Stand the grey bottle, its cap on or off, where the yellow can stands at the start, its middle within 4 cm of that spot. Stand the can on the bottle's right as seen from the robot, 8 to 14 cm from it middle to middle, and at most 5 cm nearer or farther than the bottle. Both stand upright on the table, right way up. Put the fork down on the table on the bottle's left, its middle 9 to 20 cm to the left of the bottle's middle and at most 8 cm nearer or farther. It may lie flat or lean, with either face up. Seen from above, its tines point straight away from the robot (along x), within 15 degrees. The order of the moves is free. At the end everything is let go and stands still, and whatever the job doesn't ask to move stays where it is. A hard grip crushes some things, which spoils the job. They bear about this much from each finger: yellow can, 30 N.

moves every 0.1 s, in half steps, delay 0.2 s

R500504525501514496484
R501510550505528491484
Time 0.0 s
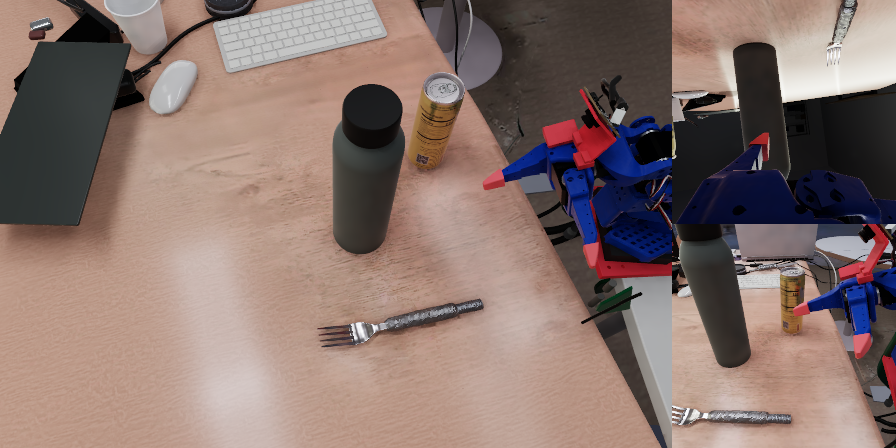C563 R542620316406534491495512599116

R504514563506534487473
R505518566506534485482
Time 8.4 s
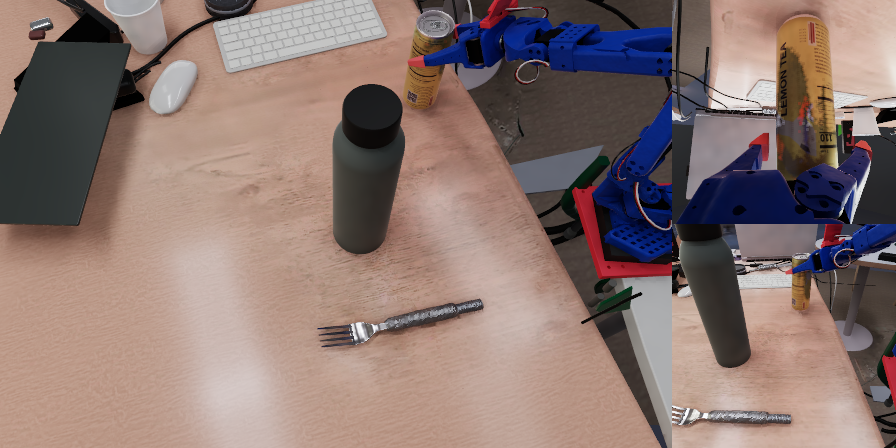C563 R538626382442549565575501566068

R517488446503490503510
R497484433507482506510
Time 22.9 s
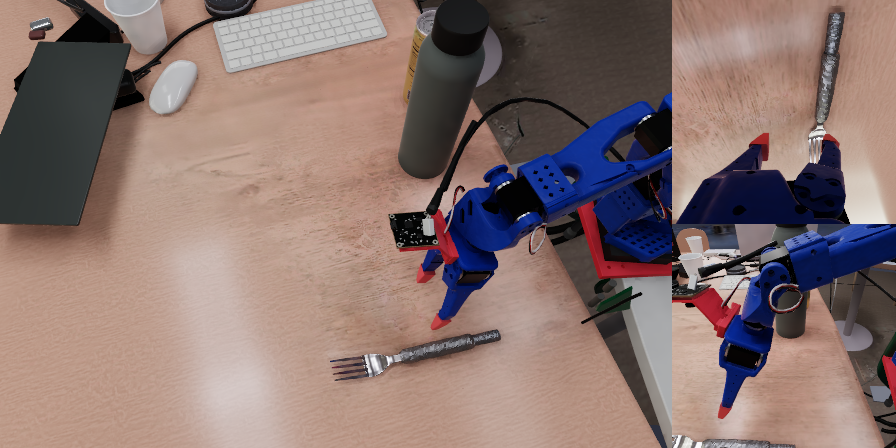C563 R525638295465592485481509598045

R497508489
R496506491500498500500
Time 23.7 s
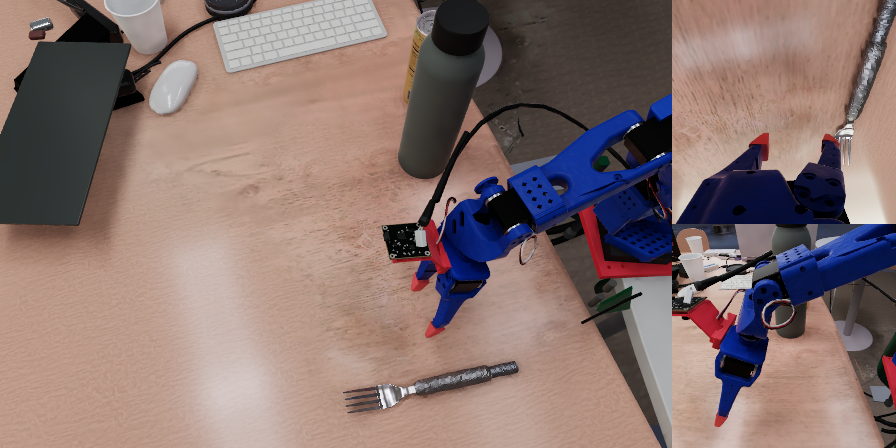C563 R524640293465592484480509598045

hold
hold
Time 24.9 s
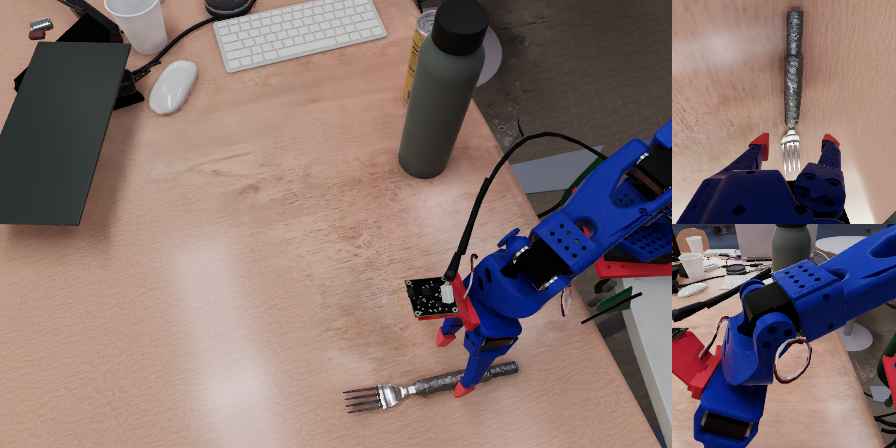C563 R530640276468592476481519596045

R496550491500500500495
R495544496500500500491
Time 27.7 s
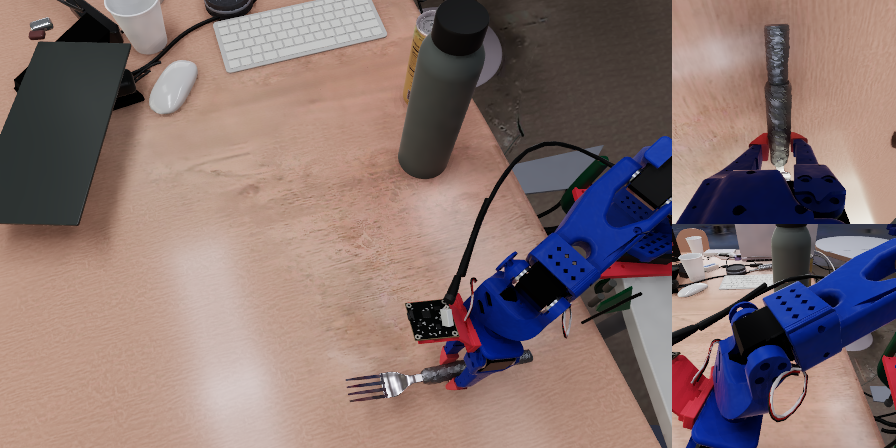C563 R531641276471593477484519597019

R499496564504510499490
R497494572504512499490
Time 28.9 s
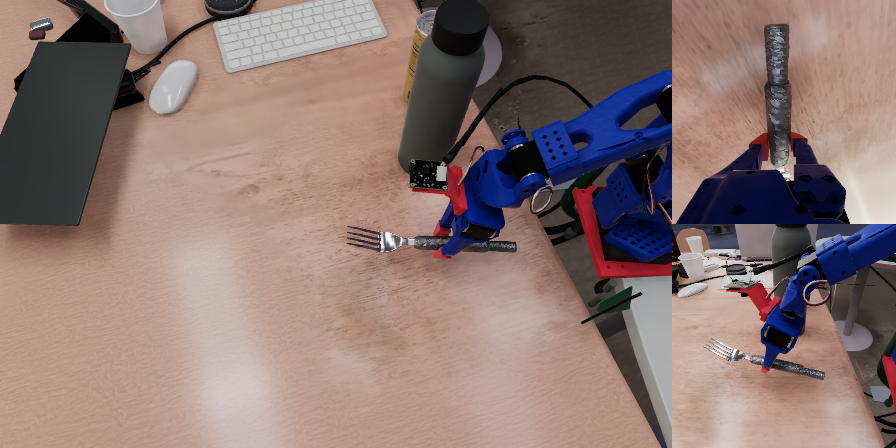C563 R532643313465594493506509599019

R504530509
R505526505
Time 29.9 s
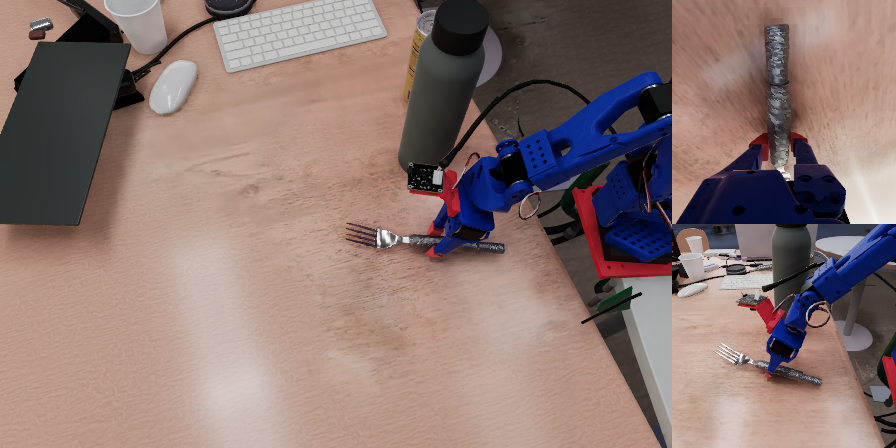C563 R531651315463593495507509599019

R505506504
R503506503
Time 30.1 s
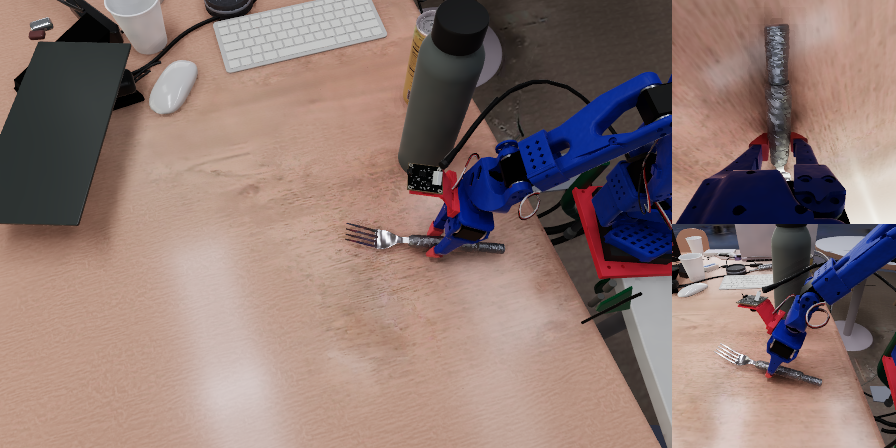C563 R531651315463593495507508599019

R503506503
R501504502
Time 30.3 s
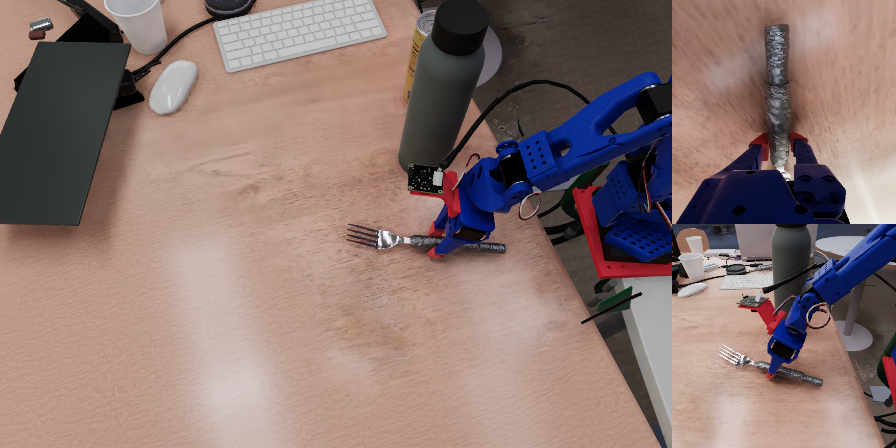C563 R531651315463593495507508599019

R501504502
hold
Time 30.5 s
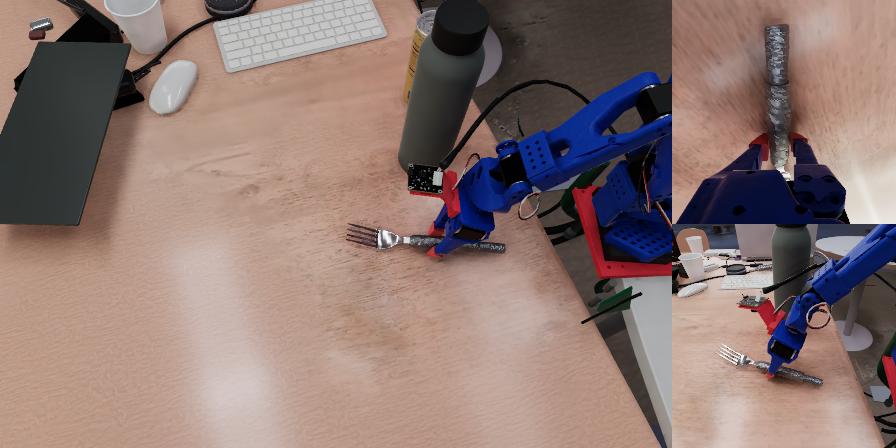C563 R532651316463593495507508599019

hold
hold
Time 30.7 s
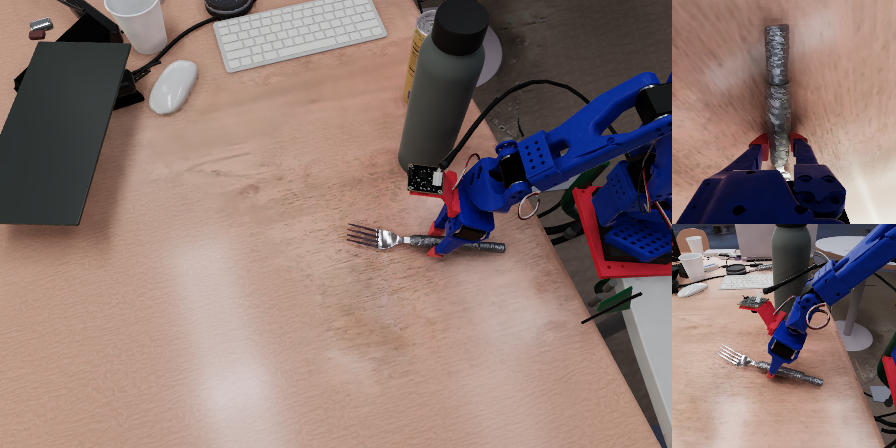C563 R532651316464593495507508599019

R500500500500502500514
R500500500501502498514
R500500500500500500512
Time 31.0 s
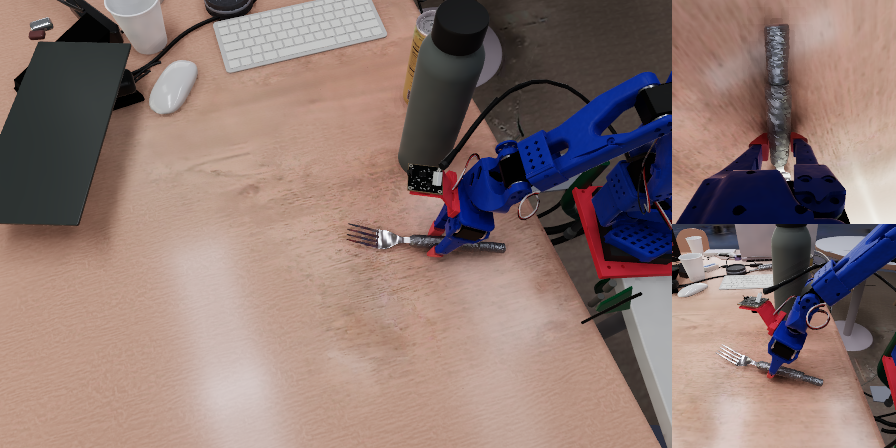C563 R532651316464593495507508599019

hold
hold
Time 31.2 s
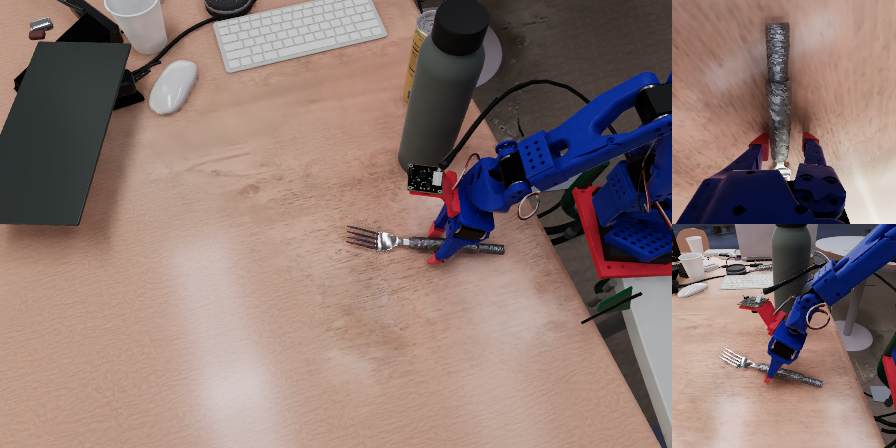C563 R532651316464593495507508599031

hold
hold
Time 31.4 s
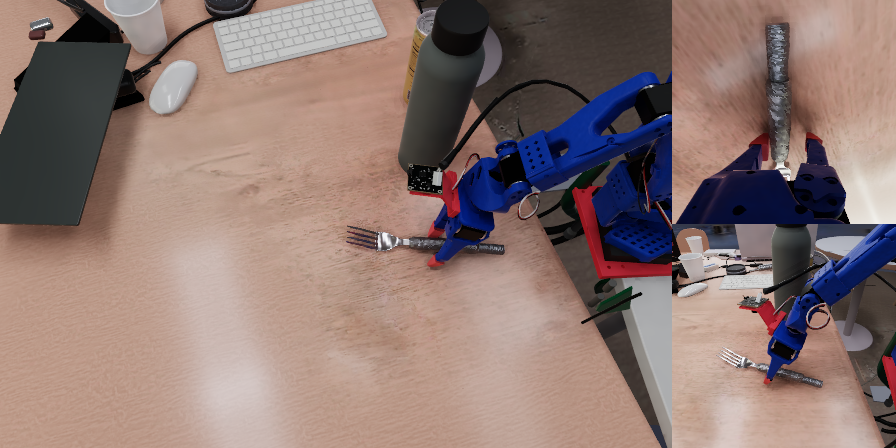C563 R532651316464593495507508599031

R504482499
R506464502
R510456501
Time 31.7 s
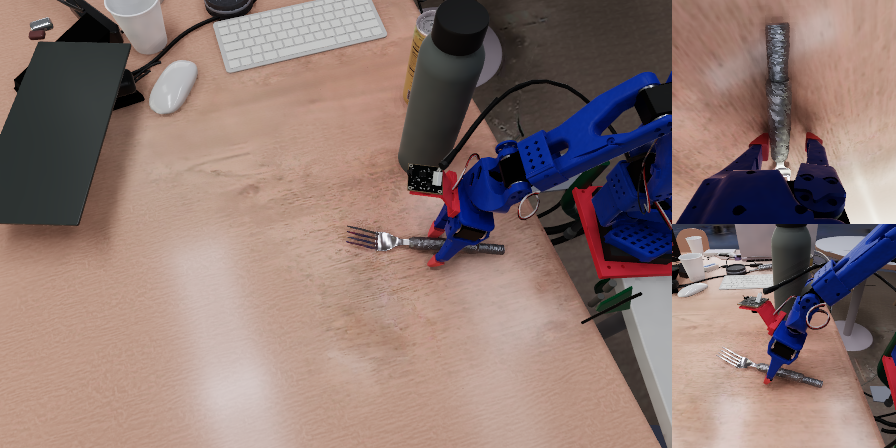C563 R532651316465594495507508599031

R516460502
R534458503500500508500
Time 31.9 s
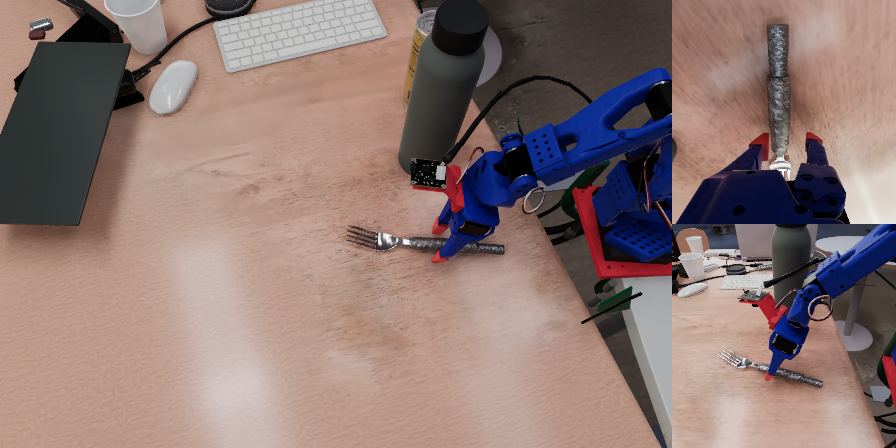C563 R533647316464593495507508599031

R549456503499500512500
R555466504499500510500
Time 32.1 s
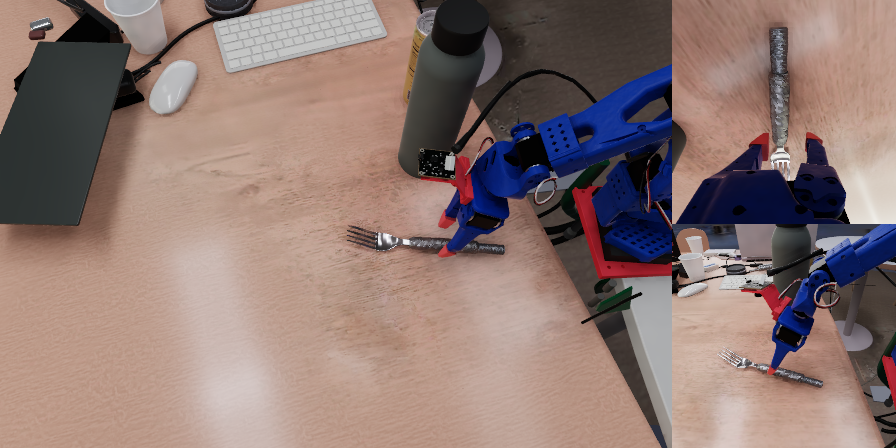C563 R536642316461592495507508599031

R553470504499502510500
R531484502
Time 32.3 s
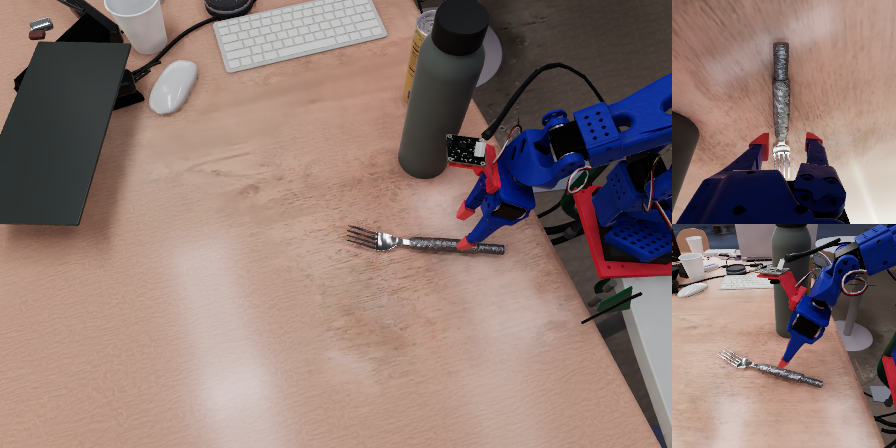C563 R541638317458590495507509599031

R510498501
hold
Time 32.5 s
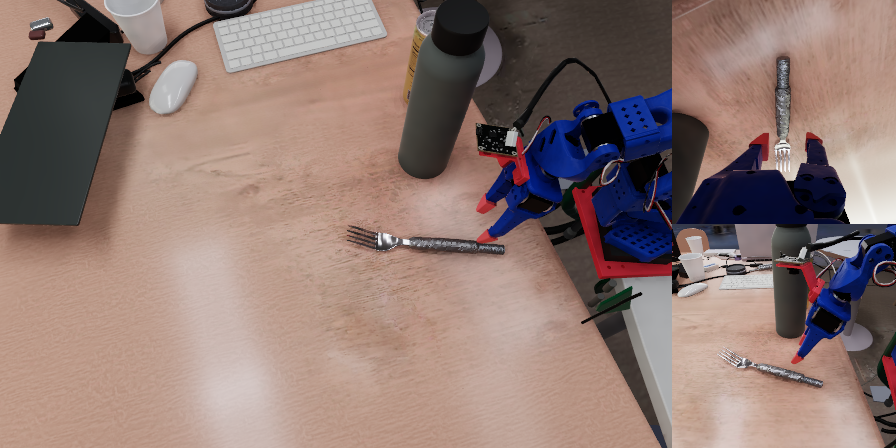C563 R545635317455589495507509599031

hold
hold
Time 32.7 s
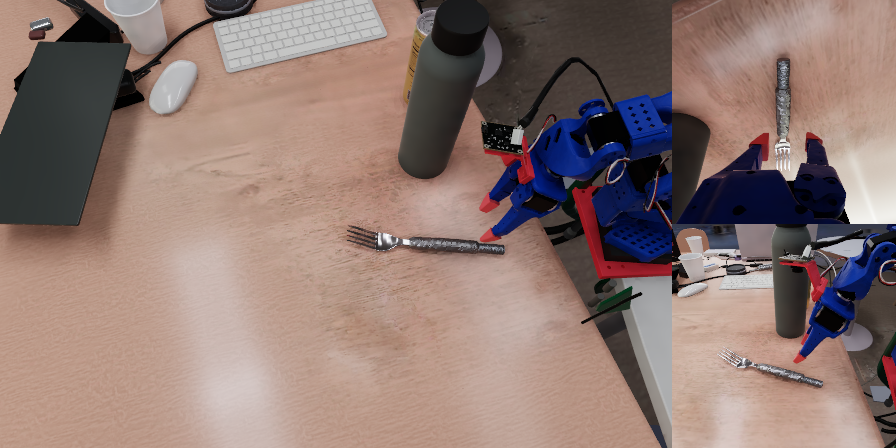C563 R545636317455589495507509599031

hold
hold
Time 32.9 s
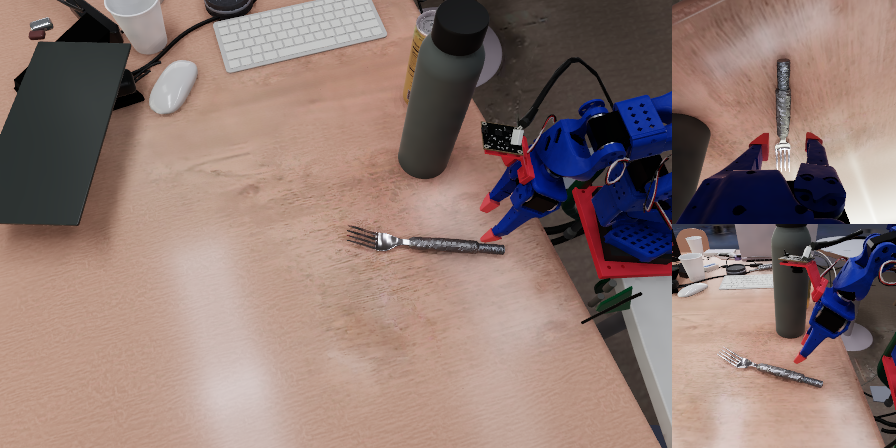C563 R545636317456589495507509599031

hold
hold
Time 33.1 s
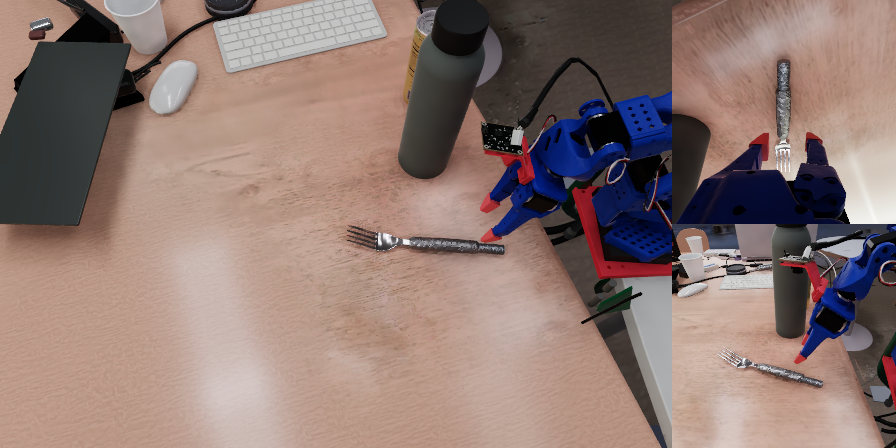C563 R545636317456589495507509599031

hold
hold
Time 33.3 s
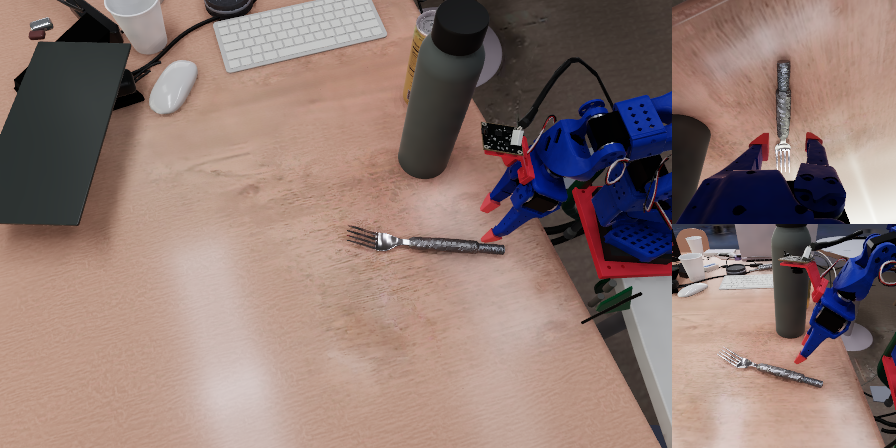C563 R545636317456590495507509599031

hold
hold
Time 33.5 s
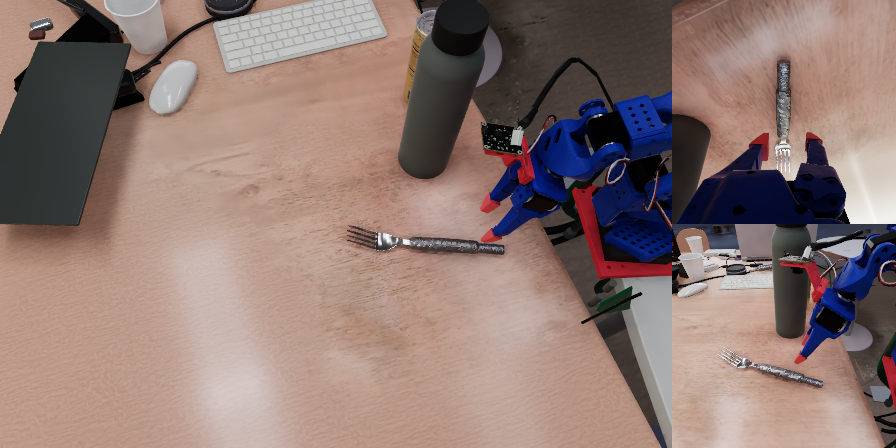C563 R545636317456590495507509599031

hold
hold
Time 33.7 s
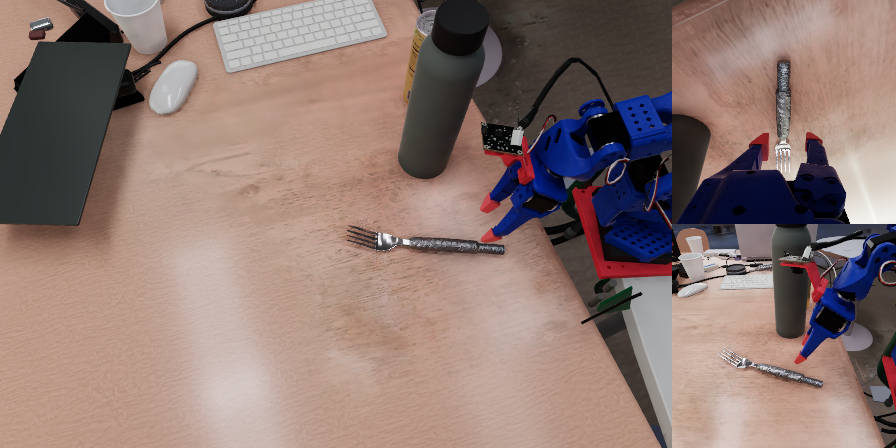C563 R545636317456590495507509599031

done
